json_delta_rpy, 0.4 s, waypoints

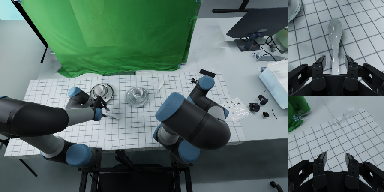R 456 -470 170, 50 -25 -83, -45 -89 0, 42. L 312 214 33, -17 -53 -83, -96 30 0, 42. Camera -118 -45 1088, 47 -2 -88, -3 -100 1

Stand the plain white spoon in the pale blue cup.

{"right": {"position": {"x": 0.0, "y": 0.0, "z": -0.1}}, "left": {"position": {"x": -0.7, "y": -3.1, "z": -5.0}, "rotation": {"roll": 0.0, "pitch": 0.1, "yaw": -0.1}, "grip": 0.03}}
